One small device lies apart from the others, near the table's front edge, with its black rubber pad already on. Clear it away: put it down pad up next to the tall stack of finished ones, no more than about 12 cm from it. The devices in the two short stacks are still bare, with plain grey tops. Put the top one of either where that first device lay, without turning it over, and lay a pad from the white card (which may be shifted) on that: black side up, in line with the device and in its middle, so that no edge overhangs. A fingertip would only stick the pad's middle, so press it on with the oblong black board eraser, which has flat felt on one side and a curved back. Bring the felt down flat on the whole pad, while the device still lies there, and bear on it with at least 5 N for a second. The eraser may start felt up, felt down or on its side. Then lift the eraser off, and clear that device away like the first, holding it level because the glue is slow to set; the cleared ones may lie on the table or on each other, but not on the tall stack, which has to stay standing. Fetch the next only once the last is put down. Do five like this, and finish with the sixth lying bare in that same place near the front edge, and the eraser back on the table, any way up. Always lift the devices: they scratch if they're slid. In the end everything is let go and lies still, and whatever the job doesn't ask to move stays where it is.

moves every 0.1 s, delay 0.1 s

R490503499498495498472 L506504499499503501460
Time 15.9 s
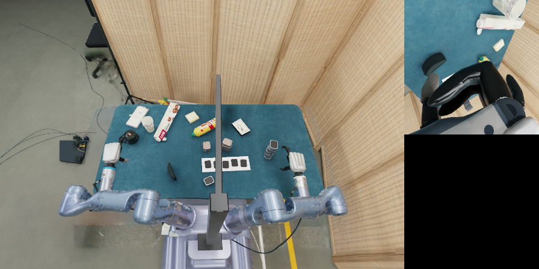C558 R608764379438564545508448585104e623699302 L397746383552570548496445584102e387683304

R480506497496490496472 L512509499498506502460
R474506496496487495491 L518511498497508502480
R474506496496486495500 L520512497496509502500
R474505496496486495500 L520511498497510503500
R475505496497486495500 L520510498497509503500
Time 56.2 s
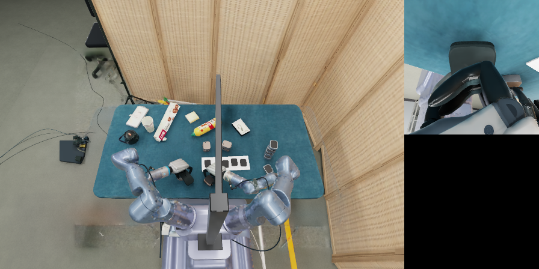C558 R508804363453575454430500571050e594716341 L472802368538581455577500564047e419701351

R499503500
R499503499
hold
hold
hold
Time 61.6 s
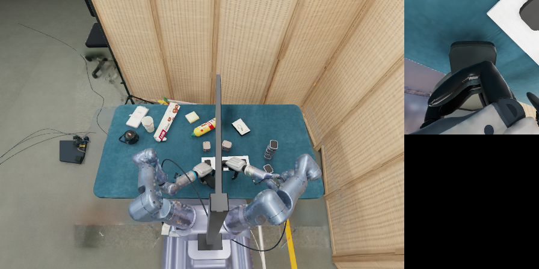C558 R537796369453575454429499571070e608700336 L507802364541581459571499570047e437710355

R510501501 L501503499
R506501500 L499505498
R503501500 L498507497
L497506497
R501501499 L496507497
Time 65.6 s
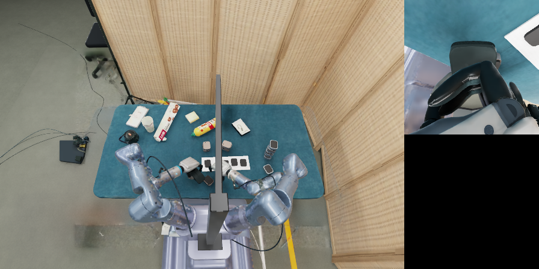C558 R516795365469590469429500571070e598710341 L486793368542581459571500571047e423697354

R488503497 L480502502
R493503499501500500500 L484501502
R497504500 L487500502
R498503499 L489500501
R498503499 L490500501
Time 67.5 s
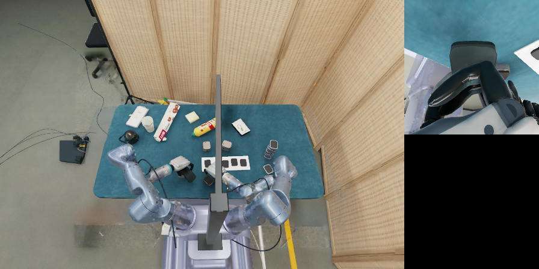C558 R510800363471591471429500570071e590718342 L475793369541581459571500571047e418694352

R489515500501498500500
R494519500
R498522499
R501516500500500499494
R500509500500500499494
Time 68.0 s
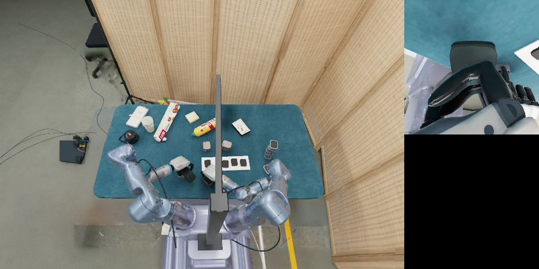C558 R508808363471591471428500569071e586723341 L475793369541581459571500571047e418694352

R499504500500500500489
R500502500500500500491
R500501500500500500493
R500501501500500500495
R500500501500500500493
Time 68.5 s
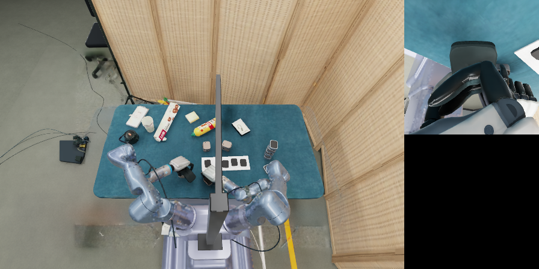C558 R507810363472591471428500569057e586725340 L475793369541581459571500571047e418694352

R501500500500500500495
R501501500500500500486
R501501500500500500486
R500496500500500500486
R500492500
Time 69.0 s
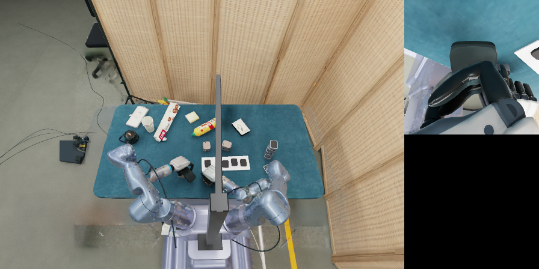C558 R507810363472591470428500569057e587723340 L475793369541581459571500571047e418694352

R506482503
R511474506501502500490
R523478509501504500490
R530485509500505501490
R537490509501505499490
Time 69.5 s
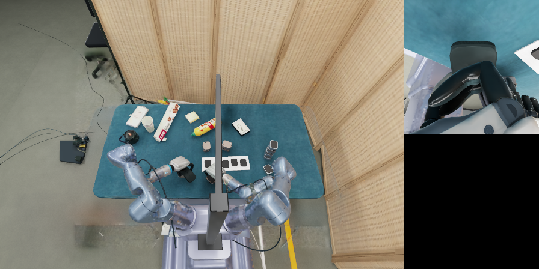C558 R516801365470591471431500572057e593717341 L475793369541581459571500571047e418694352

R523493505501503499490
R522494505501503500490
R529494506500504501490
R538495509501505500490
R525496506
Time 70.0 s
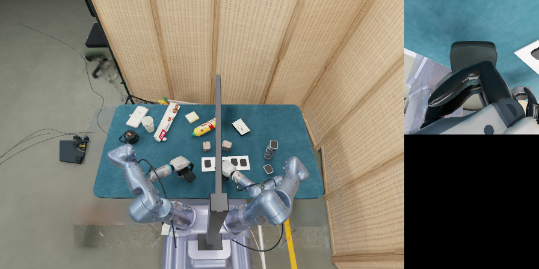C558 R530798368468591474437500577057e602710337 L475793369541581459571500571047e418694352

R525497505501502499490
R530496506500503500490
R538496509501505499490
R526497507501503499490
R526498506501503499490
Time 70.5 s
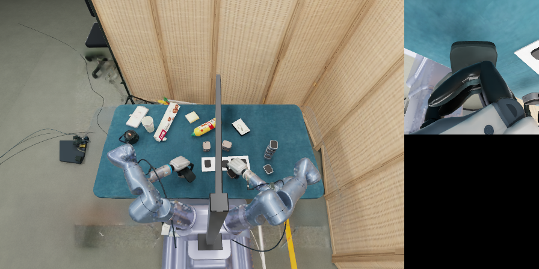C558 R543797370467591476441500581057e609704333 L475793369541581459571500571047e418694352

R531498506500503500490
R539498508501504499490
R526498506501502498490
R525499505501503499490
R530499506500504500490
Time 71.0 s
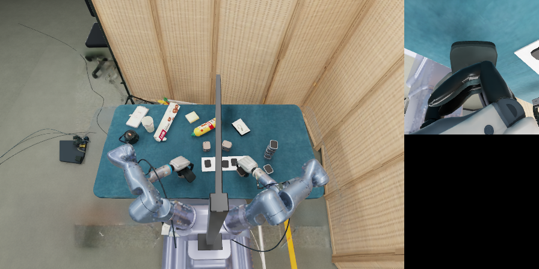C558 R557796373465591478446500584057e613699329 L475793369541581459571500571047e418694352

R539499508501504499490
R526498506
R526500505501502498490
R530500506500504499490
R538500508500505499490
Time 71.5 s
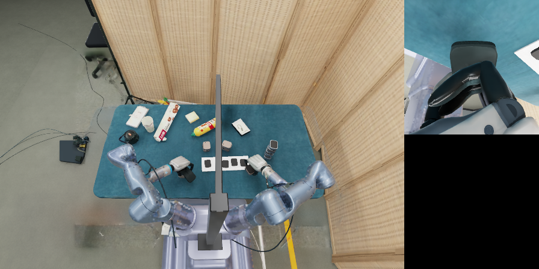C558 R574796376464591480453500588057e616695325 L475793369541581459571500571047e418694352

R526500506
R526501505501502499490
R530502506501503500490
R537502507501504499490
R525501505
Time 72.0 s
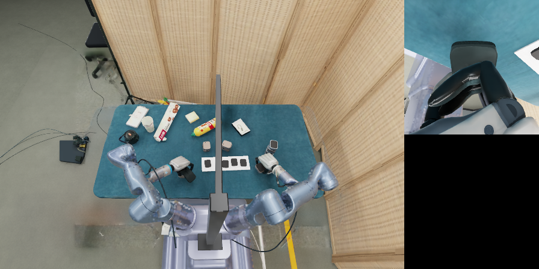C558 R588797379462591482458500591057e617694323 L475793369541581459571500571047e418694352

R520503504501502499490
R518504504
R518505503500502499490
R514504503
R510504502500501500490
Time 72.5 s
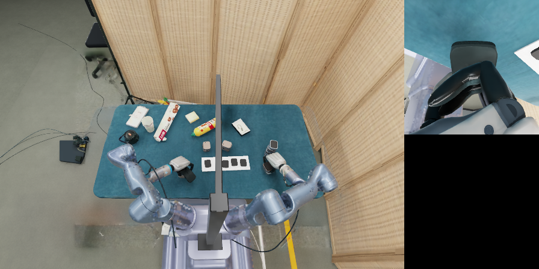C558 R598799381463591484462500593057e617696323 L475793369541581459571500571047e418694352

R506503501
R502504500
R500505500
R500507500500501501490
R500507500
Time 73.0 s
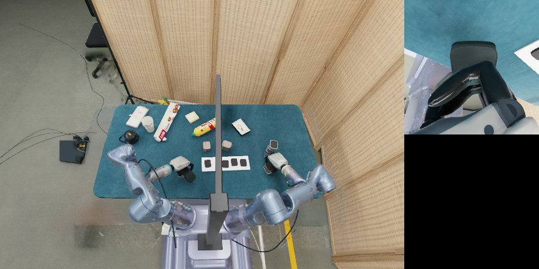C558 R601802382463591485463501593057e617698323 L475793369541581459571500571047e418694352

R499504500
R499503501
R499503501
R499502500
hold
